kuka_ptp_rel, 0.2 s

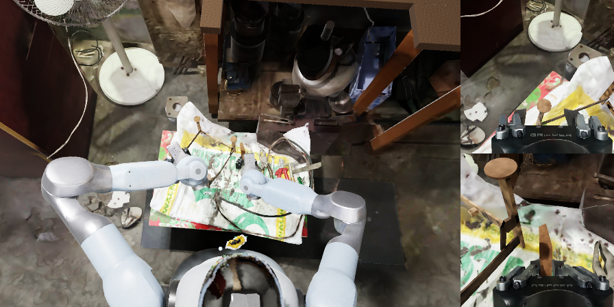R joints -5 68 -69 77 99 -6 48, 570 -18 13, 61 11 -79, 18 -98 0, 18. L joints -36 -47 93 -112 -146 -32 -75, 491 261 209, 44 37 -82, 64 -77 0, 58. Camera 78 26 1432, 33 1 -94, 7 -100 1

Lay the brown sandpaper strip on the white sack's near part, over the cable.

R: PTP_REL {A1 1.05, A2 -5.02, A3 -0.75, A4 7.92, A5 -0.85, A6 -0.63, A7 0.93}
R: GRIP(0.0)
L: GRIP(57.6)
